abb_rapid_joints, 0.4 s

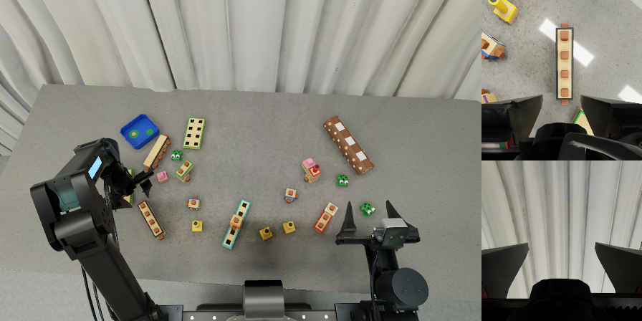R joints 0 0 1 -3 -1 0, 245 -252 285, 100 0 -3, 0 100 1, 84. L joints 20 128 84 -58 5 -13, 333 358 86, -16 -13 -98, -56 83 -2, 53. Camera 55 30 936, 43 1 -90, -1 -100 -2
T_ROB_R: MoveAbsJ [-0.3,0.0,1.0,-2.6,-0.6,-0.3], vmax, fine, tool0;
T_ROB_R: g_MoveTo 84.2;
T_ROB_L: MoveAbsJ [20.2,127.6,83.9,-57.9,4.8,-13.0], vmax, fine, tool0;
T_ROB_L: g_MoveTo 53.4;

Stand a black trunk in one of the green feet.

T_ROB_L: MoveAbsJ [20.3,131.4,86.1,-60.0,4.5,-13.5], vmax, fine, tool0;
T_ROB_L: g_MoveTo 52.8;
